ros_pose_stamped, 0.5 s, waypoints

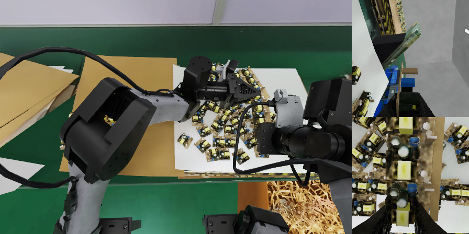R 214 -252 117, 48 -3 -87, -7 -100 0, 23. L 337 -256 128, -10 -99 -1, -15 0 99, 16. Camera 45 -18 523, 49 -2 -87, -3 -100 1
right_pose: {position: {x: 0.2137, y: -0.2521, z: 0.1169}, orientation: {x: 0.967, y: -0.035, z: 0.251, w: 0.007}}
right_gripper: {position: 0.0230}
left_pose: {position: {x: 0.3367, y: -0.2561, z: 0.1281}, orientation: {x: 0.706, y: -0.091, z: 0.017, w: 0.702}}
left_gripper: {position: 0.0161}

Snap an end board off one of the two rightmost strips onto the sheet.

right_pose: {position: {x: 0.1916, y: -0.2652, z: 0.1510}, orientation: {x: 0.930, y: -0.042, z: 0.364, w: 0.019}}
right_gripper: {position: 0.0000}
left_pose: {position: {x: 0.3394, y: -0.2550, z: 0.1298}, orientation: {x: 0.706, y: -0.084, z: 0.026, w: 0.702}}
left_gripper: {position: 0.0000}
